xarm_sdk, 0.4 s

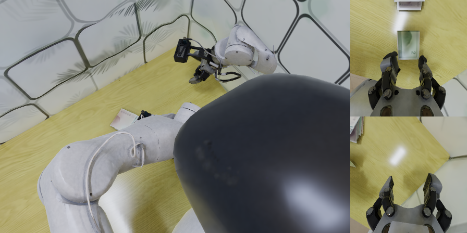R 509 -250 97, 38 34 -86, 67 -74 0, 83. L 349 -46 74, 20 10 -97, 47 -88 0, 51. Camera 114 87 1049, 29 -19 -94, -55 -84 0
right.set_servo_cartesian([509.0, -249.6, 96.6, 179.7, -30.4, 42.1])
right.set_gripper_position(587)
left.set_servo_cartesian([349.1, -46.1, 74.1, 179.9, -13.0, 27.9])
left.set_gripper_position(358)

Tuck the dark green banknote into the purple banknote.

right.set_servo_cartesian([508.8, -249.7, 96.5, 179.8, -30.4, 42.1])
right.set_gripper_position(591)
left.set_servo_cartesian([362.0, -40.4, 68.2, 180.0, -14.2, 27.3])
left.set_gripper_position(327)
